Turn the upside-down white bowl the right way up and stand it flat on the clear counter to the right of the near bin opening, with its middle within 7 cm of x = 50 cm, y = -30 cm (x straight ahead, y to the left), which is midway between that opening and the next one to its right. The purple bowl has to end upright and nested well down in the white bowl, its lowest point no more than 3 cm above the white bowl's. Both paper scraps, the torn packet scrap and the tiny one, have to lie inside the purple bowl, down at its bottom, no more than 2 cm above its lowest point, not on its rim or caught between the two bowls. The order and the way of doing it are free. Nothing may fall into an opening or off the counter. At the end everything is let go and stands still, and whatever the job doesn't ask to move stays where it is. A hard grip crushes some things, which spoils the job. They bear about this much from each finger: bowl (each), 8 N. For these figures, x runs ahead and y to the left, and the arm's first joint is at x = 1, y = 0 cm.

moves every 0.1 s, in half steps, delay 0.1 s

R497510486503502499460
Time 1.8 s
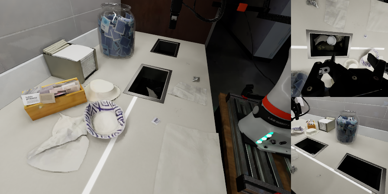C541 R527538386497597476484475404088e631450342

R497520472503502499460
R491538447508506498460
R486552425513508499470
R485568400515512498480
R488576385520514498491
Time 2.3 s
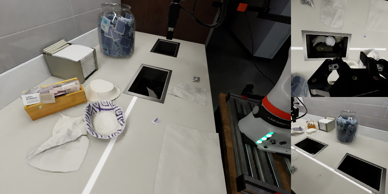C541 R525544379498597478482478404049e630450341

R491580380522514500500
R492582379522514500500
R494582380522516500500
R491582383522516500500
R490586389522514500500
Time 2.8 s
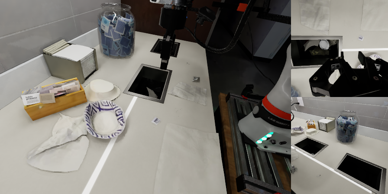C541 R521560355500599488474489404045e629450337

R485590393520514498500
R484590409514512500500
R483588423512510500500
R484578443507506500500
R486570455506506502500
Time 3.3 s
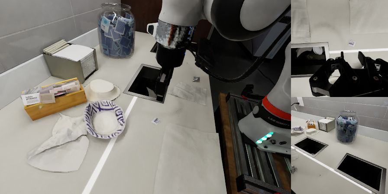C541 R520575336500600498469498405045e623450335

R488552471
R490538479
R493520488
R494508494
R496502495
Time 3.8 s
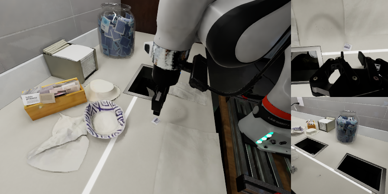C541 R519585330501600499467500406045e615451335

R495500497
R495500497
R498500496
hold
hold
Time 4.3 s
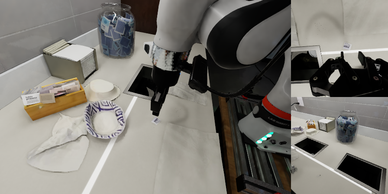C541 R518585330500600500466500406045e614451335

hold
hold
hold
R505514503
R508528503500502500500
R511548505
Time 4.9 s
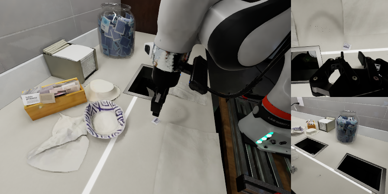C541 R518586330500600500466500406045e614451335

R513562506499504497500
R510562504
R504556505
R498544506
R496532507
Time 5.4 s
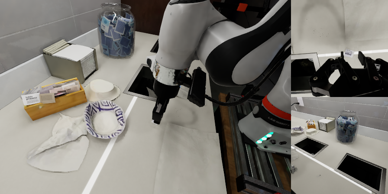C541 R521596329500600500465500406045e608453336

R495522508
R495516508
R495510511
R495508511
R495506511
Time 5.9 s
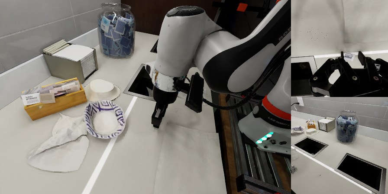C541 R521600329501600500465500406045e604454337

R495506511
R495506511
R497508512
R497508512
R497508512
R497508512
R497508512
R498508511
R498508511
R500508507
R498508506
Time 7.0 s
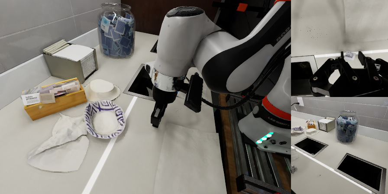C541 R520600330500600500464500407045e604454337

R499504502
R499504502
R499504502
R499504502
R499504502
R499504502
R499504502
R499504502
R499504502
R499504502
R500502500500500500460
R502498501500500500460
R503498502500500500460
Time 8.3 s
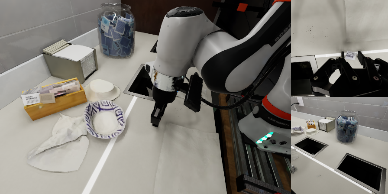C541 R520600330500600500464500407037e604454337

R507494500499500497469
R508474498499500497471
R508454498499500497471
R499418497499496497471
R492382495500494500490
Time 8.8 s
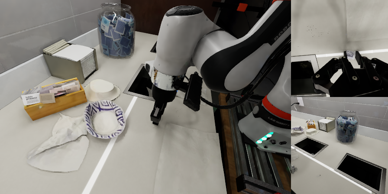C541 R520599331500600501464501407030e604454337

R443384490500474500490
R402402483497456501490
R366434479497442498490
R344464474498434496490
R341486474497436493490
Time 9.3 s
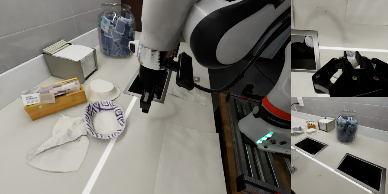C541 R506585331498600502482501402030e605454337

R342496476497438493490
R364496475497446493490
R382490477499452494490
R412482477498462496490
R435474475498470496490
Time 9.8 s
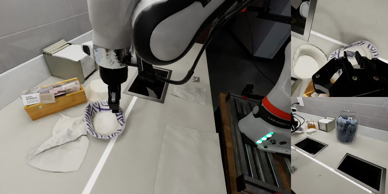C541 R481587331499600501513501401030e586463340

R461470475499480497490
R480466475499486497490
R493466474499488497490
R498466473499490497490
R501466472499490497490
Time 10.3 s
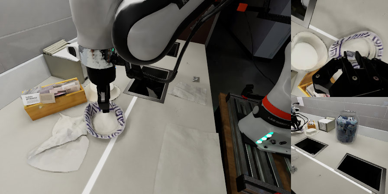C541 R475588331499600501520501402030e580466341

R501466472499492497490
R501468477498494499490
R502476485
R506484494
R507492500
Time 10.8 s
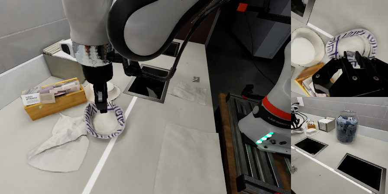C541 R474584328500600501524501403030e580466340

R507498500
R507502500
R506502502
R506502502
R505502503
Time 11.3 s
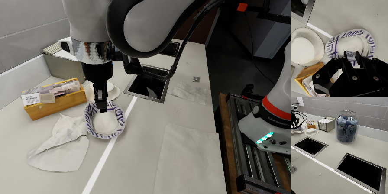C541 R474583327500600500524500403030e581466340

R505502503
R502500504
hold
hold
hold
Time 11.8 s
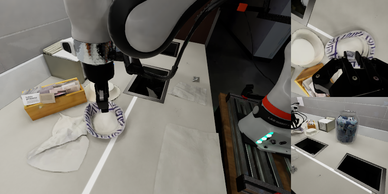C541 R475584327501600500524500403030e581466340

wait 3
R496516500
R490532501
R487550501
R484564499
R484570499
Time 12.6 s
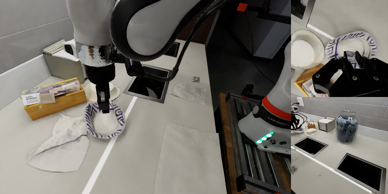C541 R475586328500600500524500403030e581466340

R484568499
R485554498
R485540498
R485524498
R485516498
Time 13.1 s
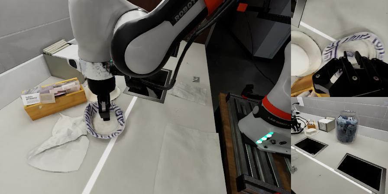C541 R475595328501600498523498403030e577469341

R486510500
R486510500
R487510499
R487510499
R487510499
R488508497
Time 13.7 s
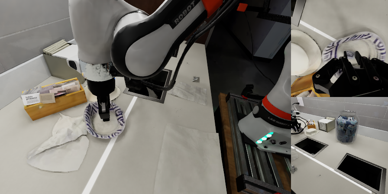C541 R475596328500600499524499403029e576470341

R489506498
R491502499
R493500500
R497498501
hold
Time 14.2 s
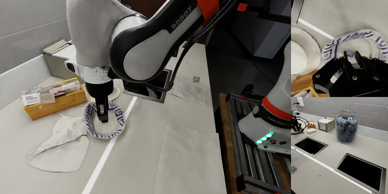C541 R473597328500600500525500403029e575471340

hold
hold
hold
R503498499501500498514
R503496499501498498510
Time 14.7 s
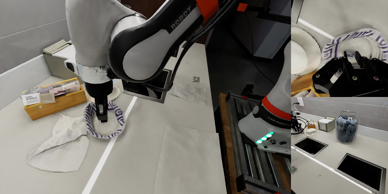C541 R473597328500600500524500403029e575471340

R503474499501498498510
R503454499
R504418505499502497500
R506386509
R501394543498524499500
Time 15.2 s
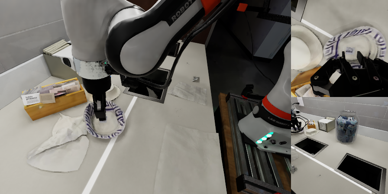C541 R472592328500600501524501403039e576470340

R494416577496546500500
R488456608496562500500
R483488624495570497500
R480508620495568497500
R475518610492564497500
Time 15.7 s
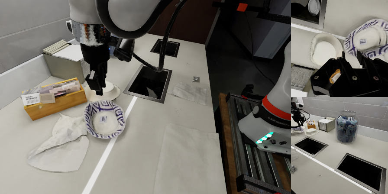C541 R469579345499600503493503400039e580467342

R474522590492548497500
R475524577492534497500
R478522553492520497500
R482518536494510498500
R489510517494506498500
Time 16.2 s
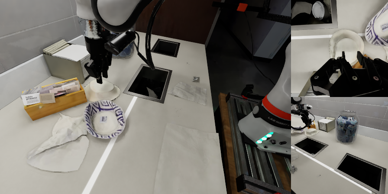C541 R465582363499600503468503405039e576471347

R493506503494504498500
R498502496492502497500
R500500496492502497500
R500500496492502497500
R500502496494502498500
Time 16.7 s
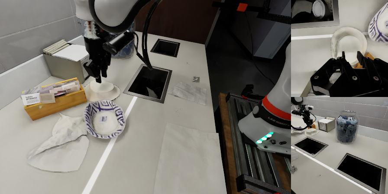C541 R464583365499600503467502406039e574472347

hold
hold
hold
hold
hold
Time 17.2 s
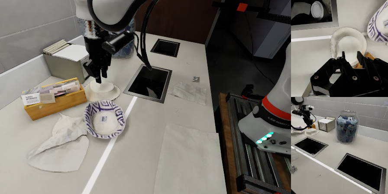C541 R464583365500600501465501406039e574473348

hold
hold
hold
hold
hold
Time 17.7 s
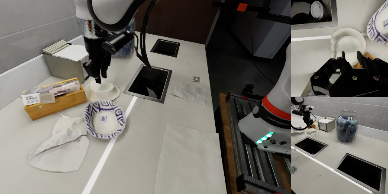C541 R464583364500600500466500406039e574473348

R497514501500500500540
R493528503498502499540
R489542502498504499540
R483552504500504500537
R483552504502504501527
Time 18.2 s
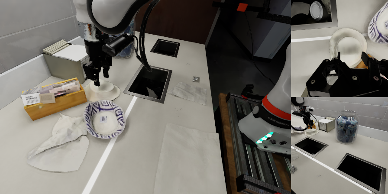C541 R464587364501600500466500406066e572474348

R483548504501504503517
R485536502501504506507
R485528502501504506500
R486520503503504507500
R488516504503504507500
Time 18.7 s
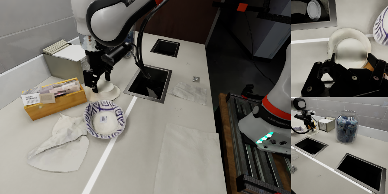C541 R463594364503600499465500406088e569478349

R488510504503504507500
R491508504502504504500
R491506504502504504500
R491504504502504504500
R491504504502504504500
R491504504502504504500
R491504504502504504500
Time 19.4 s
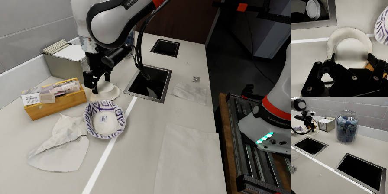C541 R463595364502600499465500406088e568478349

R492504502
R494504501
R497502501
hold
hold
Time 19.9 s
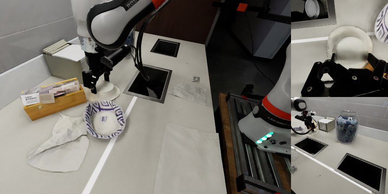C541 R462596365501600499464499407088e568479349

R499502502502490501500
R501502503502482501500
R503504514502470501500
R507504523502458501500
R512504552501464498500
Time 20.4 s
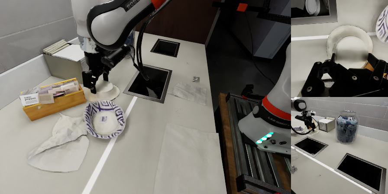C541 R461596365499600500469499405088e568479350

R518504583501476498500
R519504597500486496500
R518504599500490496500
R500502574499494497500
R486500548499496497500
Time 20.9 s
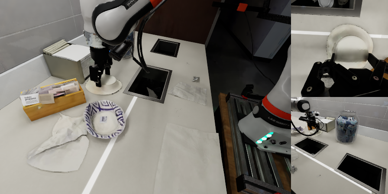C541 R462596378498600500478500402089e568480353

R474500526499500494500
R468500517499500494500
R461494516499502494500
R456490517499504497500
R483472508
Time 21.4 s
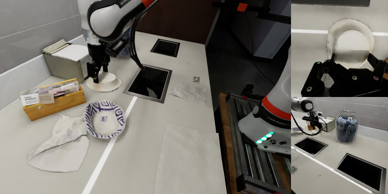C541 R457596383498600500476500403089e566483356

R506454502499502494500
R533440493499502494500
R552430488499500494500
R562434485498500492500
R567444484498500492500
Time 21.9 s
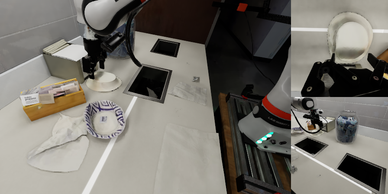C541 R454591384497600501475500403089e565484356

R561460487498500492500
R554474489498500492500
R547482490497500493500
R543486492497500493500
R539486491497500493500
